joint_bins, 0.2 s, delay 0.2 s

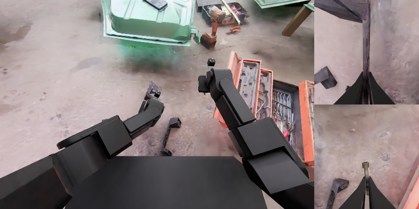R joints -22 11 21 -77 -15 -20 73, 613 -199 218, 37 -3 -93, -5 -100 1, 5. L joints 28 -4 -62 55 21 34 -65, 540 79 89, 26 24 -94, -28 -91 -31, 8. Torso joints 328. Base. Camera 219 27 758, 49 0 -87, 0 -100 0

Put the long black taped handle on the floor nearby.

128 137 115 128 124 125 119 0 136 124 117 133 128 98 136 0 128 128 128 128
